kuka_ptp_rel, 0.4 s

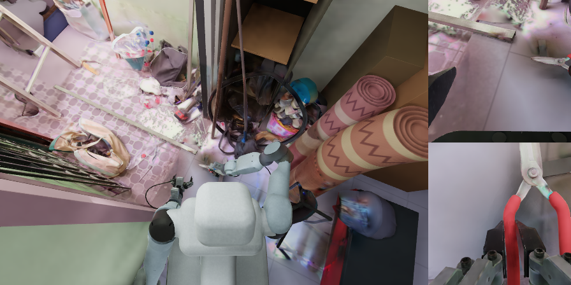R joints 6 73 -108 83 78 -11 10, 344 29 114, 12 41 -91, 96 -29 0, 12. L joints 116 -74 -30 -122 -12 15 -2, 288 216 280, 78 -11 -61, -12 -99 2, 101. Camera 13 31 1643, 35 -1 -94, -1 -100 1

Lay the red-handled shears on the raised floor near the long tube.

R: PTP_REL {A1 -2.84, A2 4.07, A3 4.76, A4 -3.31, A5 -0.26, A6 -4.71, A7 0.16}
R: GRIP(0.0)
